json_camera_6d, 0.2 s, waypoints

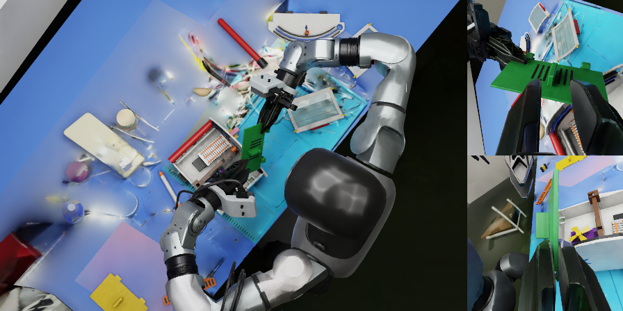R 61 -58 1054, -45 88 16, -66 -45 60, 3. L 24 26 1025, 63 -54 55, 10 76 64, 22. Camera 1206, 0 -18 -98
{"right": {"position": [0.061, -0.058, 1.054], "rotation": [-0.597, -0.160, -0.786, -0.663, -0.453, 0.596], "gripper": 0.003}, "left": {"position": [0.024, 0.026, 1.025], "rotation": [0.769, 0.346, -0.538, 0.102, 0.764, 0.637], "gripper": 0.022}}

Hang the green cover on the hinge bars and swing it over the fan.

{"right": {"position": [0.060, -0.058, 1.054], "rotation": [-0.595, -0.156, -0.789, -0.666, -0.455, 0.592], "gripper": 0.000}, "left": {"position": [0.027, 0.018, 1.028], "rotation": [0.798, 0.340, -0.498, 0.036, 0.798, 0.602], "gripper": 0.022}}
